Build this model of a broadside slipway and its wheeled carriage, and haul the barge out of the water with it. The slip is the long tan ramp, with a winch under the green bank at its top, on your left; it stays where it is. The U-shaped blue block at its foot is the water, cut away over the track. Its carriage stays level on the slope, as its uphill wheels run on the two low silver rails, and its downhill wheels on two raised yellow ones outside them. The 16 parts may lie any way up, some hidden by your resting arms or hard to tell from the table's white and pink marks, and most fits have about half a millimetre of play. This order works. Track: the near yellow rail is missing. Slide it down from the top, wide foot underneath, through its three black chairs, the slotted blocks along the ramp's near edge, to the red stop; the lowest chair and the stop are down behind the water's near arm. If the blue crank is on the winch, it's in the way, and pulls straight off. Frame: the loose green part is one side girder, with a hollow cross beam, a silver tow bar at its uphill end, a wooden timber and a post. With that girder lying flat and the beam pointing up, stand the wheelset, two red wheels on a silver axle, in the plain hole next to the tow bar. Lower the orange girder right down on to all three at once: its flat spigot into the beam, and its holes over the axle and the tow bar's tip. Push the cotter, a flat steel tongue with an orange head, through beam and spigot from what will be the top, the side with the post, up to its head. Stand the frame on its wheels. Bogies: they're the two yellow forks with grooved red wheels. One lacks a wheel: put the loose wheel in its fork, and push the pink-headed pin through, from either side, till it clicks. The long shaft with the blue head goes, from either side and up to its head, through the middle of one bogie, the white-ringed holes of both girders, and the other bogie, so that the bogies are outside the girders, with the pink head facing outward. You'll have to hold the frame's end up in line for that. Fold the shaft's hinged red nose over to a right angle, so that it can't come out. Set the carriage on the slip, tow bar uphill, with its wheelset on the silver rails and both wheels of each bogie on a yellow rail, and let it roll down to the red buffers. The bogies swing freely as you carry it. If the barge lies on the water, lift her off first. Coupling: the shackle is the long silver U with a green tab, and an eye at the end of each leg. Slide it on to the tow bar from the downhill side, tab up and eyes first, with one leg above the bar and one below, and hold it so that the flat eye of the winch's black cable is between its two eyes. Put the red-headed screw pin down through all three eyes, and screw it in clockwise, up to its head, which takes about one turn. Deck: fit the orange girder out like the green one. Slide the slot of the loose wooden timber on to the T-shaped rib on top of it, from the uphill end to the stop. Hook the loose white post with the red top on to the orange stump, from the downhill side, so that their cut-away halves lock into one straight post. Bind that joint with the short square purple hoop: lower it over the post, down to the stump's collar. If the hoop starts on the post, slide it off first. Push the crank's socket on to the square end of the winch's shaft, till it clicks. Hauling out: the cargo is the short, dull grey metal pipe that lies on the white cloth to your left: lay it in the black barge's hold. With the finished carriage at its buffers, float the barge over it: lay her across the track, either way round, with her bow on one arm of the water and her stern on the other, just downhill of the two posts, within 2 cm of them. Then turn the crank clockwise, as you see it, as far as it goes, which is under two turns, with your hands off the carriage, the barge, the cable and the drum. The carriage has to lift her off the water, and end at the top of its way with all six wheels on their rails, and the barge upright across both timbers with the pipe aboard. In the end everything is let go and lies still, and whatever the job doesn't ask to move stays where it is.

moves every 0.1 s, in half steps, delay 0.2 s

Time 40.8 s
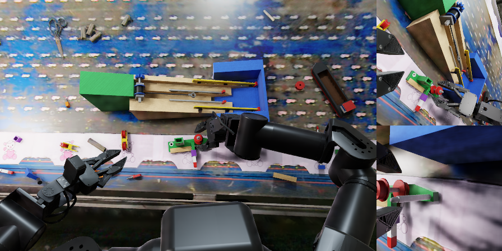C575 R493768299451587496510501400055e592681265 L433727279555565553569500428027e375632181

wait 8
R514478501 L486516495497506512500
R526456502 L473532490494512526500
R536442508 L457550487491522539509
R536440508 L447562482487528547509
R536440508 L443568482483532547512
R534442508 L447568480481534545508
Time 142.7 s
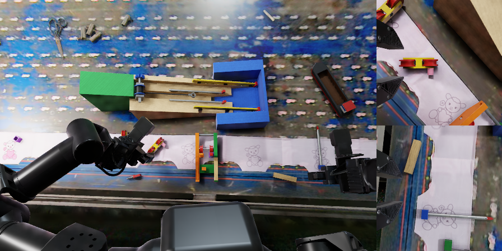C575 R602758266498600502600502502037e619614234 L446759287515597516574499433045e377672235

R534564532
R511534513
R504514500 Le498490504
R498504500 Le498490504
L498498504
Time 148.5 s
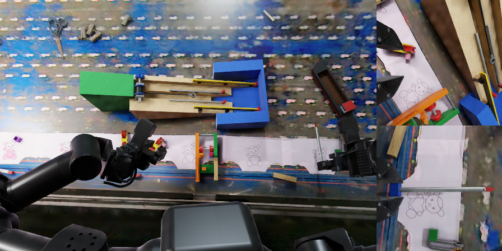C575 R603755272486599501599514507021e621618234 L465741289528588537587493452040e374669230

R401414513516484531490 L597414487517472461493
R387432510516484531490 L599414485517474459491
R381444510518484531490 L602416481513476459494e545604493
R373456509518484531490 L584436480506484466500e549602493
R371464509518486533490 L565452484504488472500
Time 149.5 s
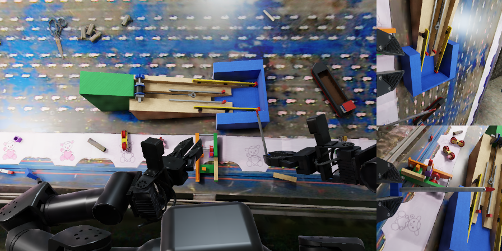C575 R544729277434573517572555543021e627629217 L495713287545562564589460476025e383689227

R360500500520490533490
R363506505522492534490
R361504513524494536490
R389504508516494529490
R420504503511496521490
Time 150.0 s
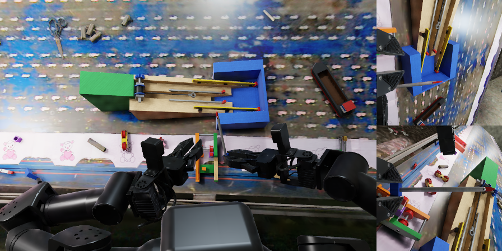C575 R511732279416549523552560561021e628670211 L495713287545562564589460476025e383689227

R462502503505498510490e471550490
R484498499e486522493
R498498504
hold
hold
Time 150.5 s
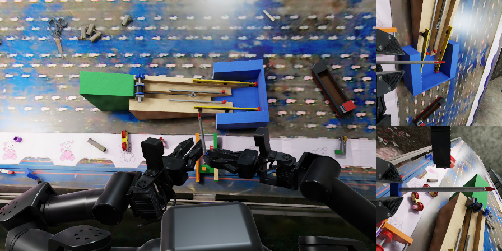C575 R501733279412541523545562565021e620688209 L495713287545562564589460476025e384689227

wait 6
L511516519
L520532535498498498500
L523536540
L526534534
L520524525
L515516517
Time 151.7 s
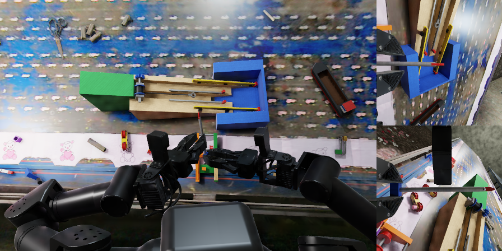C575 R501733279411540523545562565021e620688209 L499719294545562564588459478025e388693229

L507508509
L504504502
L502502500500502500475
L502502500500502500475
L498504500500500502484
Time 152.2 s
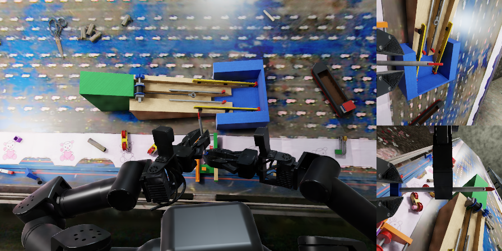C575 R501733279411540523545562565021e620688209 L501720296546562564588458477018e390696230

L500502500500500502494
L500502500500500502494
L500502500500500500494
hold
hold
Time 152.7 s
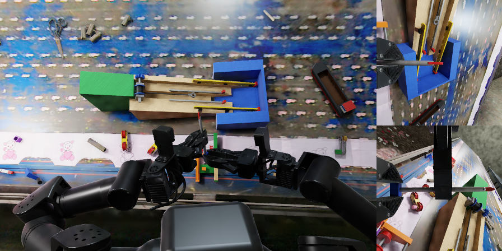C575 R501733279411540523545562565021e620688209 L501721296546562564588459477007e390696230

hold
hold
R500500500500500500514
R500500500500500500513
R500500500500500500511
hold
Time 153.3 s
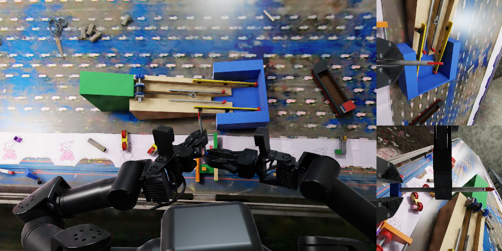C575 R501733279411540523545562565029e620688209 L501721296546562564588459477007e390696230

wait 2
R500500500
R500500500
R514492495
R527486492
R547484487
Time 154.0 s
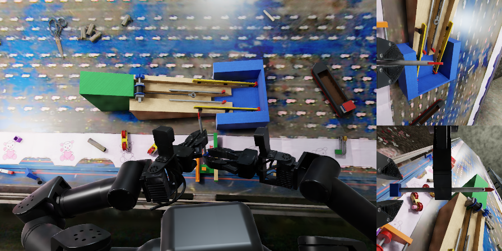C575 R502731279411539523544562565033e621685209 L501721296546562564588459477008e390696230

R559482482
R551488483
R537496484
R519500489
R508506495
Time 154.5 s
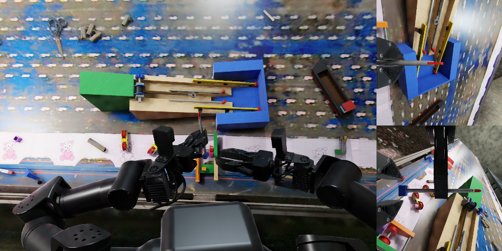C575 R512726277411539523544562565033e628671207 L501721296546562564588459477008e390696230

R500504496
hold
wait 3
R502508504509492509500 L502496496508512495494
R501516510519482517500 L502492494517524487494
R502528522528478530500 L493496491525536480494
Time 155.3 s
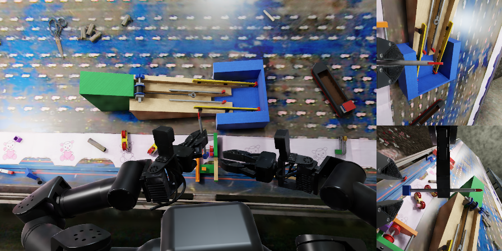C575 R513727276410537521541561568033e627673207 L502720296550559564586457472008e387693228

R502530530535472539500 L493496487534544476494
R502538532535476540500 L485506485538544477494
R500534536535480540500 L487506485538542475494
R500534532535482540495 L491510483538538473494
R500532534535486540495 L495506486540536471494
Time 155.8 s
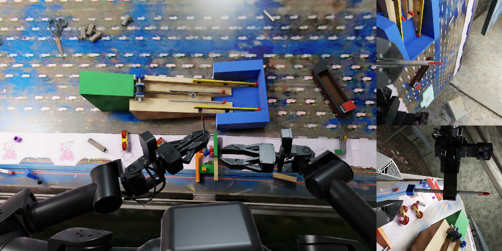C575 R514734280400502503504543590033e612696207 L503715293583522550555456429008e379683220

R498526530526492532495 L499502486540534467494
R496522526518494525500 L501496492543532463494e565596492
R501512518513496517500 L502500496534522470494e565586494
R499508518509500511500 L500498506524512478494
R501504510506500504500 L502496504511506489494
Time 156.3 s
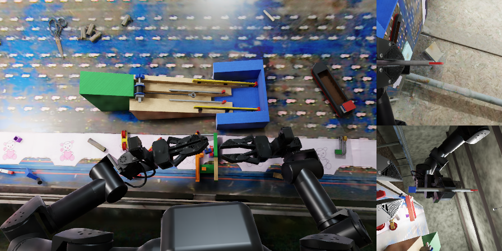C575 R513740284404475491485521597028e590713217 L503714288596482523518478404008e385694218

R502500506 L501496508
L498494506
L498496506
L498496504
L498496504
L500496504
L500496504
L498496504
L498496504
L500496504
L500496504
L498496504
L498496504
L500496504
L500496504
L498496504
L498496504
L500496504
L500496504
L498496504
L498496504
L500496504
L500496504
L498496504
R474496496500500502500 L498496504
R451490491498500504500 L500496504
R439486488 L500496504
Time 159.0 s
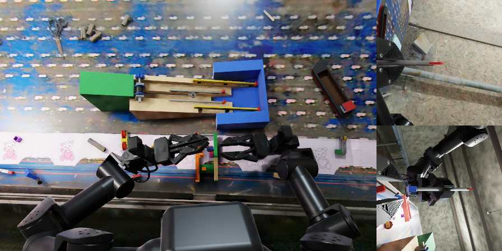C575 R513740285404474490485518597028e586715220 L503714288595476519515481403008e391700218

R445486488 L498496504
R460490493 L498496504
R470494494 L500496504
R484498497 L500496504
R492500497 L498496504
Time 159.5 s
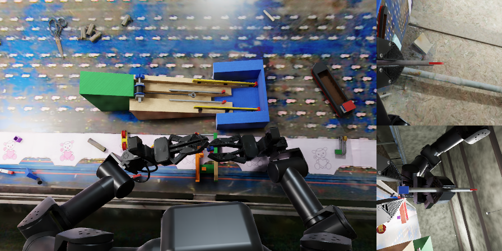C575 R502737284404472490485518597028e584715219 L503714288595476519515481403008e391700218

R496502500500500500472 L498496504
R496502500500500500472 L500496504
R496500500500500500481 L500496504
R496500500500500500489 L498496504
R496500500500500500489 L498496504
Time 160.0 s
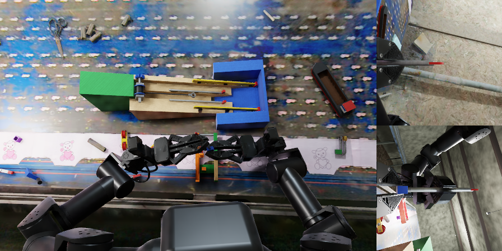C575 R501737284404472490485518597011e584716218 L503714288595476519515481403007e391700218

R496500498500500500489 L498496504
R496500498 L498496504
R496500500 L500496504
R496500498 L500496504
R496500498 L500498504
R496500498 L500498504
R496502498 L500498504
R496502498
R496502498
R496502498
R496502498
R496500498 L498498502500498500514
R496500498 L498498502500498500514
R496500498 L500498500500500500511
L500500496500502500505
L500502496
L500502494
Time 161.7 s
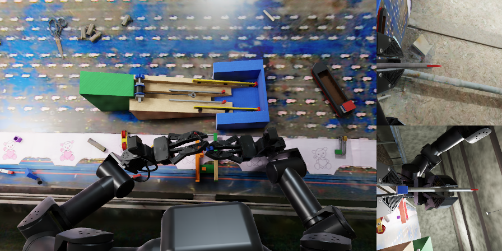C575 R501737284404472491485518597012e584716218 L503713289595476520516481403019e390700218

L500502494
L487506491
L473510488
L453518485
L441522482
L449522484
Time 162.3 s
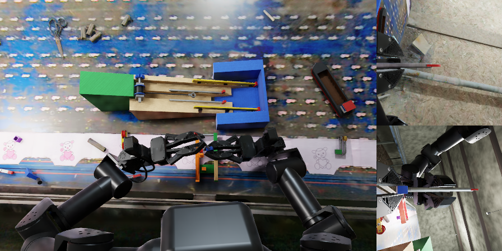C575 R501737283404472490485518597012e584716218 L498713288595475519515482403020e389698217

L463518487
L481510491
L494508494
L500504494e503504492
L500504494
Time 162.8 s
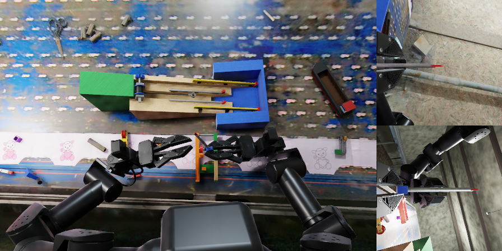C575 R501737283404472490485518597012e584716218 L490716287595476520516481403020e386695215

L501504492
L503504490
L503502492
L503502492
L503502492
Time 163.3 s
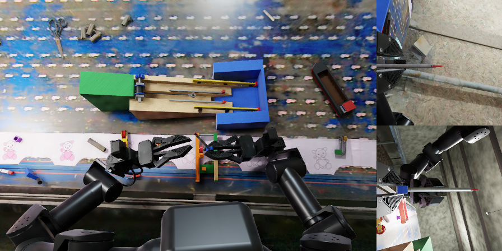C575 R501737284404472490485518597012e584716218 L489716287595476520516481403020e386695214

L503502492
L503502492
L500504496
L500504496
L500504496
L500502496
L500502496
L500502496
L500502496
L500502496
L500502496
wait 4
R510492501501500490490 L484514501491494509500
R518484501503502478490 L466526502483488519500
R546478505509502459490 L438544500472480532511
R564476504512502445490 L420552501465474540511
